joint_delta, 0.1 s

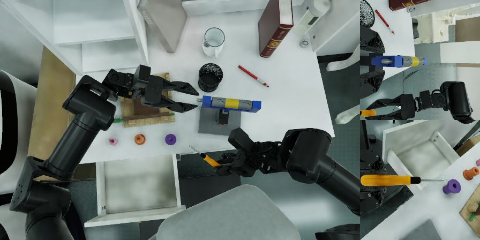R joints 0 -52 24 -137 -57 73 10, 215 -92 62, 0 57 -82, 78 -52 -36, 20. L joints -39 36 -43 -94 29 16 -68, 418 -29 230, -19 -92 -34, -98 20 0, 32. Camera 201 41 1003, 20 -2 -98, -10 -99 0

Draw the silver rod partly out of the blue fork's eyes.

R476508549502492492450480 L500500500500500500500499
